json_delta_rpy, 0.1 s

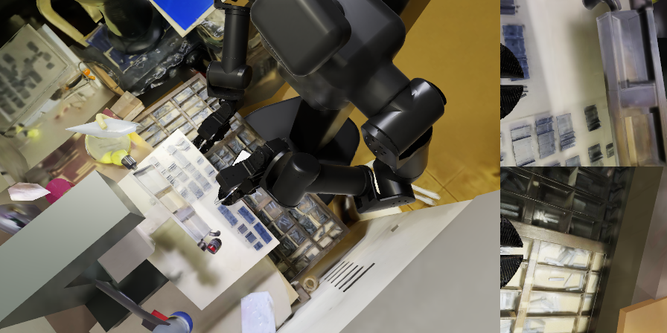R 269 -173 -191, 66 -4 -75, 14 -97 17, 7. L 325 55 50, 60 -8 -80, -14 -99 -1, 7. Camera 385 219 1176, -15 -16 -98, -74 67 1

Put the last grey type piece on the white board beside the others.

{"right": {"position": {"x": 1.0, "y": -0.2, "z": -1.1}, "grip": 0.06}, "left": {"position": {"x": -3.7, "y": 0.8, "z": 2.2}, "rotation": {"roll": 0.1, "pitch": 0.1, "yaw": 0.1}, "grip": 0.06}}
